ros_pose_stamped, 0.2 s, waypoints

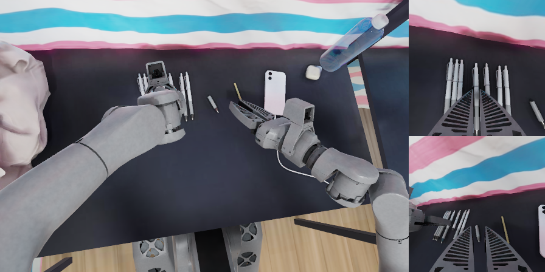R 464 -95 95, 69 43 -59, 22 -89 -39, 26. L 528 98 24, 42 -6 -91, 8 -99 11, 9. Base. Camera 259 126 779, 18 -17 -97, -13 -98 14
right_pose: {position: {x: 0.4643, y: -0.0948, z: 0.0947}, orientation: {x: -0.890, y: -0.024, z: -0.391, w: 0.231}}
right_gripper: {position: 0.0258}
left_pose: {position: {x: 0.5284, y: 0.0980, z: 0.0236}, orientation: {x: 0.975, y: 0.051, z: 0.212, w: 0.043}}
left_gripper: {position: 0.0094}
base: {forward: 0.0000, left: 0.0000, turn_left: 0.000}

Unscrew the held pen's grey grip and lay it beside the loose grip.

right_pose: {position: {x: 0.4608, y: -0.0808, z: 0.0945}, orientation: {x: -0.879, y: 0.002, z: -0.373, w: 0.298}}
right_gripper: {position: 0.0279}
left_pose: {position: {x: 0.5258, y: 0.0924, z: 0.0356}, orientation: {x: 0.965, y: 0.085, z: 0.224, w: 0.103}}
left_gripper: {position: 0.0000}
base: {forward: -0.0002, left: -0.0001, turn_left: 0.000}
